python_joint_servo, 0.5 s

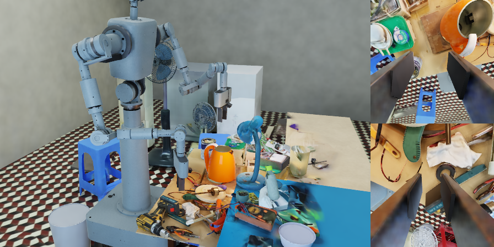R joints 114 -80 -109 -78 16 93 -17, 367 -256 127, -1 1 -100, 55 -84 -2, 26. L joints -117 -89 135 -105 -17 119 -38, 449 218 342, 0 1 -100, -21 -98 -1, 48. Camera 913 -1675 1017, -32 88 -34, 94 34 0
right.servo_j([1.992, -1.402, -1.906, -1.367, 0.274, 1.631, -0.289])
right.gripper.move(0.026)
left.servo_j([-2.041, -1.559, 2.349, -1.825, -0.294, 2.074, -0.672])
left.gripper.move(0.048)

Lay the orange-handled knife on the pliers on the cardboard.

right.servo_j([2.093, -1.531, -2.179, -1.055, 0.278, 1.404, -0.737])
left.servo_j([-2.038, -1.564, 2.359, -1.827, -0.289, 2.070, -0.673])
